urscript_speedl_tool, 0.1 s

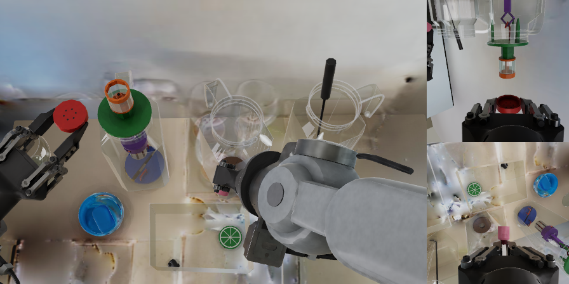R 22 733 262, -22 89 40, -94 -30 14, 10. L -192 622 306, 68 -25 69, -72 0 70, 43. Camera 962, 0 92 40, 100 0 0

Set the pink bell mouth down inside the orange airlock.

speedl(in_tool([-0.132, 0.203, -0.051, -0.30, -0.65, -1.12]), a=5) # right
rq_move(242) # right
speedl(in_tool([0.000, 0.000, 0.000, 0.00, 0.00, 0.00]), a=5) # left
rq_move(170) # left
